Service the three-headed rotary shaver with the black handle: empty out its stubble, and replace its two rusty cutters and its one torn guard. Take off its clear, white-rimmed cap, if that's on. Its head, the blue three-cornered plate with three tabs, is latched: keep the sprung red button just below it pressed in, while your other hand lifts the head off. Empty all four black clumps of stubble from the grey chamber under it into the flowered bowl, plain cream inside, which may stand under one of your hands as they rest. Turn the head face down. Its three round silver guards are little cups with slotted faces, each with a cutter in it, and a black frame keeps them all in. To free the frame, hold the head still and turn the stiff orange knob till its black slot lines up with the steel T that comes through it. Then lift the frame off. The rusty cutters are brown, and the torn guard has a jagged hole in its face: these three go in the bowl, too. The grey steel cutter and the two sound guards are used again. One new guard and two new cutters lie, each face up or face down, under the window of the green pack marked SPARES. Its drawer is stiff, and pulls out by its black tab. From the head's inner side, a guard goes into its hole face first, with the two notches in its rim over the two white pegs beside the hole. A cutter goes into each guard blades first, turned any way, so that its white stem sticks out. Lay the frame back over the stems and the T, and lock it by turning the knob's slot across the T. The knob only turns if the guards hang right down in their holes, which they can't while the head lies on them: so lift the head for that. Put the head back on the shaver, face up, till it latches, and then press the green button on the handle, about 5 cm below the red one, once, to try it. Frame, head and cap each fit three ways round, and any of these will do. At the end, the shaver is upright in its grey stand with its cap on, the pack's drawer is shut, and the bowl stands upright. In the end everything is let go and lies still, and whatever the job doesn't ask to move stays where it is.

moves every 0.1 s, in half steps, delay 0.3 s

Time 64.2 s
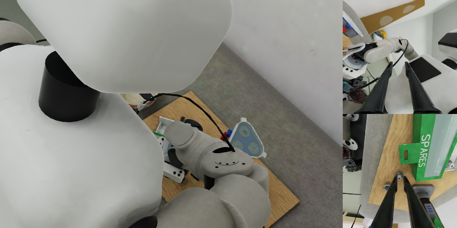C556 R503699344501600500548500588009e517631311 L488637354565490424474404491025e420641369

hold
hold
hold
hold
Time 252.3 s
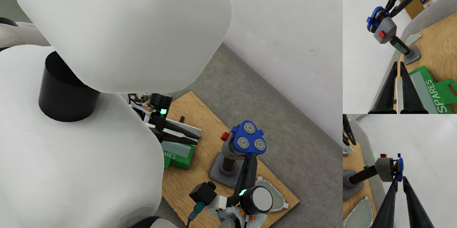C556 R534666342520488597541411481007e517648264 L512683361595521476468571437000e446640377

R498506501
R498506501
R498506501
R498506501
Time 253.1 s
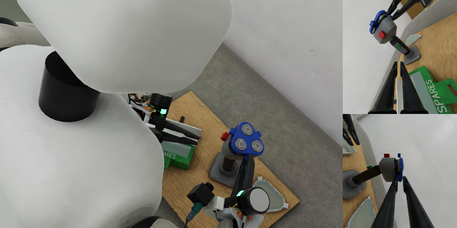C556 R533668342520488597542411481007e514649265 L512683361595521476468571437000e446640377

R498506501
R498506501
R498506501
R498506501
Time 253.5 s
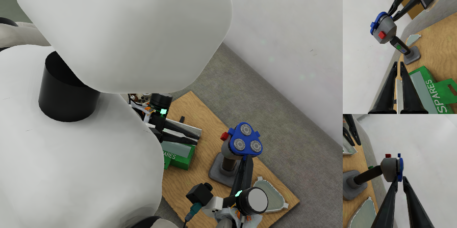C556 R533669342520488597541411480007e512650266 L512683361595521476468571437000e446640377

R498504501
R498504501
R498506501
R498506501
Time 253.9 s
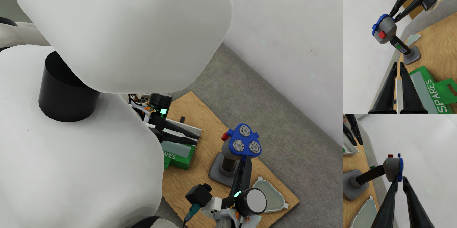C556 R532670343520488597542411480007e512650266 L512683361595521476468571437000e446640377

R500500500
hold
hold
hold
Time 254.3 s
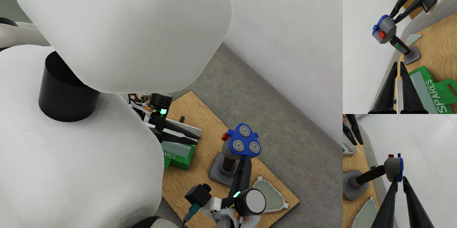C556 R532671343520487597541411480007e512651267 L512683361595521476468571437000e446640377

hold
R499504498492498494494
R497504499484496488494
R497504499487496493494
R499504498
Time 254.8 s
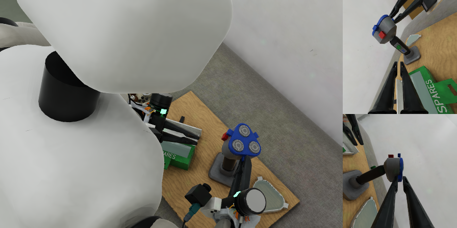C556 R532671343520488597541411481007e512650267 L512683361595521476468571437000e446640377

R499506498
R499506498
R501502497506502505494
R501500497516506510494
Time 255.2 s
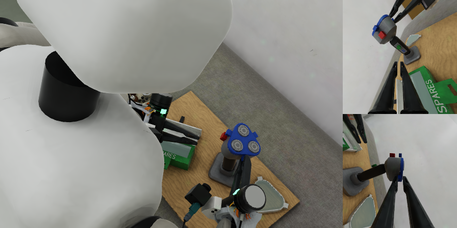C556 R532670343517493598537408487007e513650266 L512683361595521476468571437000e446640377

R502500499511504507494
hold
hold
hold
R500494500
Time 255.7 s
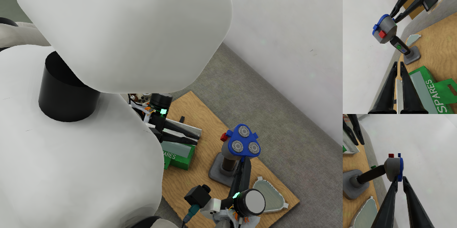C556 R532671342520488597541411481007e512650266 L512683361595521476468571437000e446640377

R500490500
R500492500
hold
hold
hold
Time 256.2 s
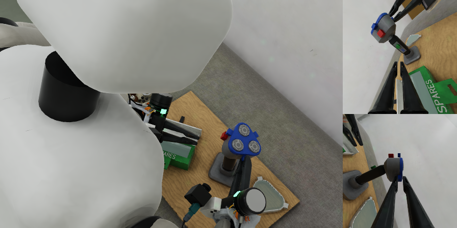C556 R532670342520488597541411481007e512650266 L512683361595521476468571437000e446640377

R500502500 L509500495
R500504500 L517500493
R500504500 L518496492
R500504500 L517496493499498498500
L517498493
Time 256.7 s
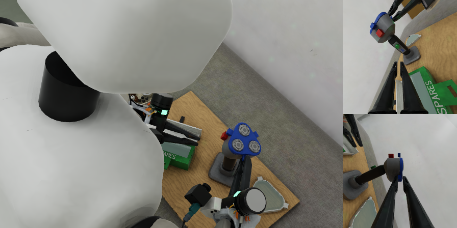C556 R532670342520488597541411481007e512650266 L512684360595521476468571437000e446641376

R500502500 L515498493
R500502500 L511498496
Re487506504 L510498497
Re487506504 L511498496
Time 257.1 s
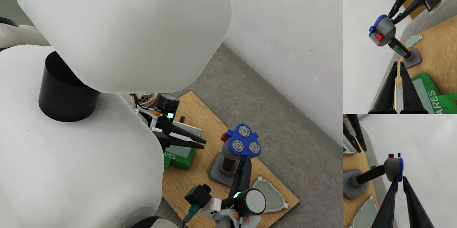C556 R532670342520488597541411481007e512650266 L515684359595521477469571436000e449641375

L511498496
L510498497
L510498499
L510496499
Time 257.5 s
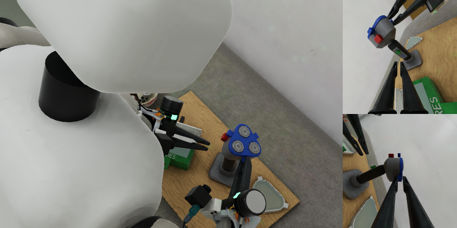C556 R532670342520488597541411480007e510651267 L517684358595521477469571437000e450642374

L508496498e498506492
L508498498e497506490
L503502497
L505500496
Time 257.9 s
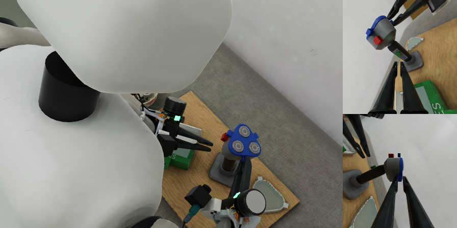C556 R532671342520488597541411480007e510651267 L519683357595521476469571437000e451642373

L505500496
Re489504504 L505498496
Re489504504 L506498498
L508498498
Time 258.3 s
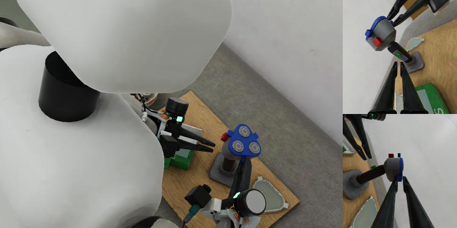C556 R532671342520488597541411480007e510651267 L520684357595521477469571436000e451643372

L508498498
L506496498
L506496498
L506496498
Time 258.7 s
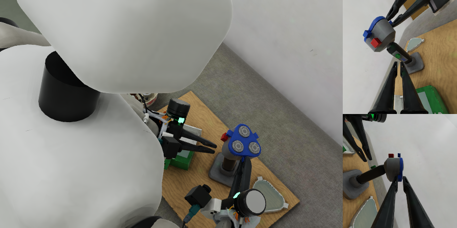C556 R532671342520488597541411480007e509652267 L521684356595521477469571436000e452643371

L504498501
hold
hold
L502496499
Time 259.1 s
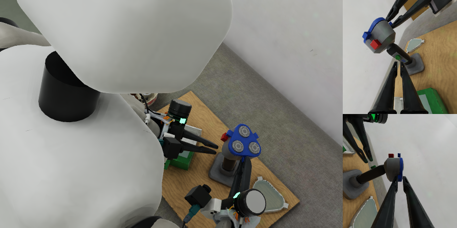C556 R532671342520488597541411480007e509652267 L521684356595521477469571436000e452643371

L502496499
hold
hold
hold
L504500499
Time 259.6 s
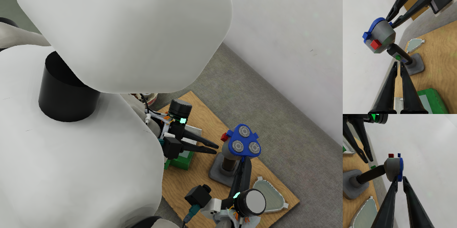C556 R532671342520488597541411480007e509652267 L521684356595521477469571436000e453643371

L504500499
L506498498
L506498498
L506500498
L506500498498498501500
L505498496
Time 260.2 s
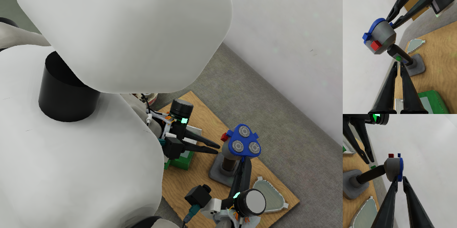C556 R532671342520488597541411480007e509652267 L522683355595521477469571437000e453643371

L503500497
L503500497
L506500498
L506498498
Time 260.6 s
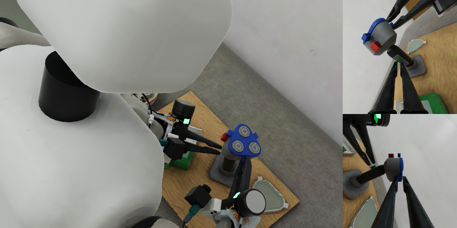C556 R532671342520488597541411480007e509652267 L523683355595521477469570436000e454643370

L506498498
L505500496
L505500496
L506500498
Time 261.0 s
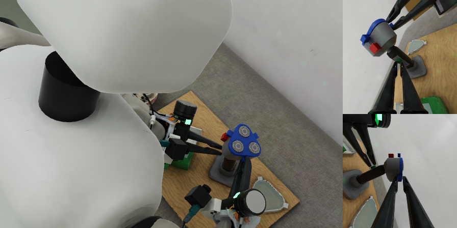C556 R532671342520488597541411480007e509652267 L524683355595521477469570436000e455643369

L504500499
L505498496
L505498496
L507498496
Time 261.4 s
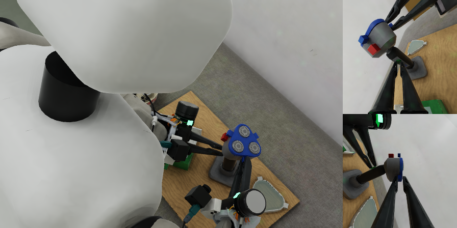C556 R532671342520488597541411480007e509652267 L525684354595521477469570436000e455643369

L500500500
L500500500
hold
hold
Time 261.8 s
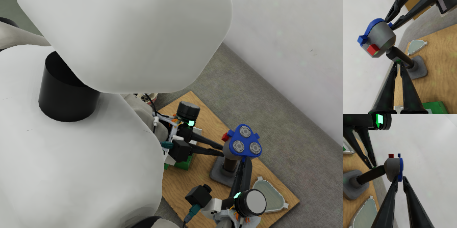C556 R533671342520488597541411480007e509652267 L525684354595521478469570436000e456643368

hold
hold
L490500503
L483500505
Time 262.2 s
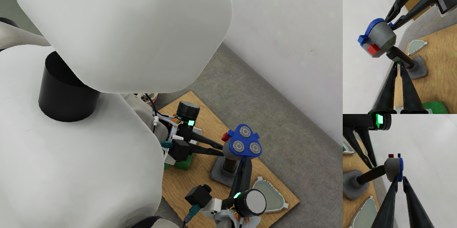C556 R533671342520488597541411480007e509652267 L525684354595521477469570436000e456643369

L480502509
L482502508
R500500500500500500514 L483502505
R500500500500500500508 L485502505
R501500502500502500505 L485502505
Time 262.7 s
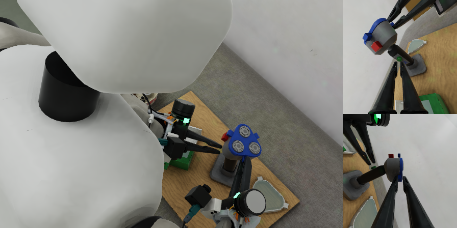C556 R532671342520488597541411480007e509652267 L523683356595520477470570435000e453643370

L485502505
L486504502
L488504502
L490502501
